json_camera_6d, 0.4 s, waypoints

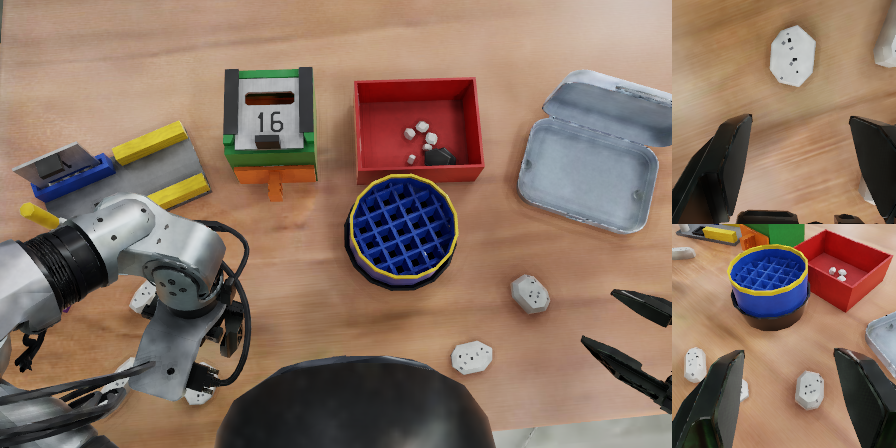R 251 89 527, -72 -44 53, 64 -72 28, 49. L -147 126 613, -14 57 81, -96 -29 4, 57. Camera 689, 0 -25 -97
{"right": {"position": [0.251, 0.089, 0.527], "rotation": [-0.255, -0.539, -0.802, 0.642, -0.715, 0.276], "gripper": 0.049}, "left": {"position": [-0.147, 0.126, 0.613], "rotation": [-0.254, 0.769, -0.587, -0.957, -0.289, 0.036], "gripper": 0.057}}

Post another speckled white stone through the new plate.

{"right": {"position": [0.251, 0.089, 0.527], "rotation": [-0.256, -0.539, -0.803, 0.642, -0.716, 0.276], "gripper": 0.050}, "left": {"position": [-0.150, 0.157, 0.623], "rotation": [-0.287, 0.682, -0.673, -0.941, -0.332, 0.065], "gripper": 0.057}}
